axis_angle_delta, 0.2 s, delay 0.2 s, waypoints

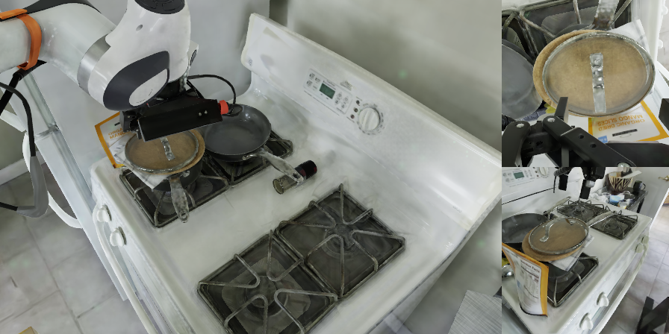R 534 271 245, 3 34 -94, -96 26 6, 88. Camera 288 -301 791, 44 51 -74, 76 -65 0

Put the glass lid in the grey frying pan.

position: 1.4 1.4 0.9; rotation: 0.19 0.05 0.98 8.7
